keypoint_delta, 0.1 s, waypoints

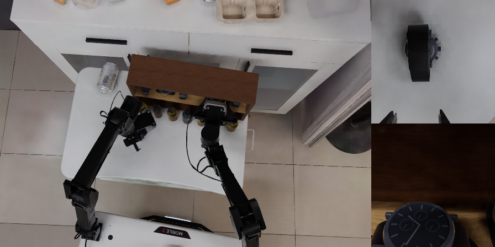R 116 1250 369, 17 20 97, 99 0 -17, 70. L -204 1286 247, -1 100 1, 44 1 -90, 36. Camera 1394, 0 98 22, 100 0 0

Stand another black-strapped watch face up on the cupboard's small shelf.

R499501500492500503509500499 L501499501502501493495501507
